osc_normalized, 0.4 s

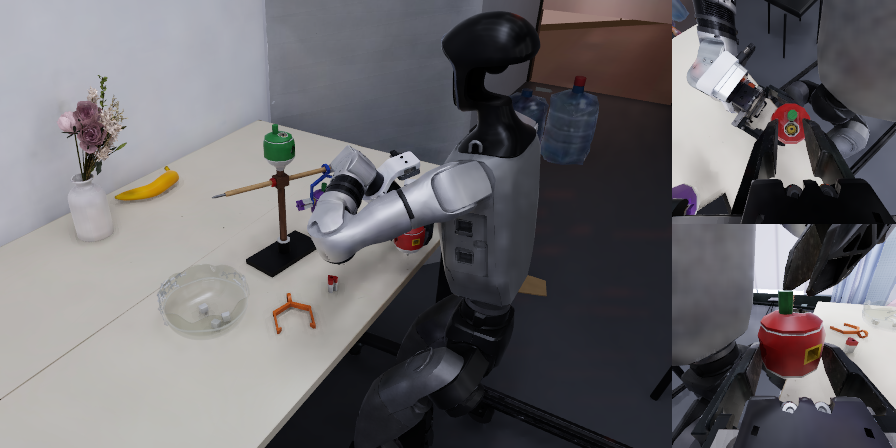R 138 -17 78, -35 94 -3, 94 35 1, 60. L 140 -9 144, -40 -57 -72, -78 62 -5, 26. Camera -264 889 718, 46 -72 -52, -84 -54 0

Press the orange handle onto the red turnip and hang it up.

[0.000, 0.000, 0.000, 0.000, 0.000, 0.000, -0.05, 0.126, 0.247, -0.049, 0.123, -0.200, -0.153, 0.37]
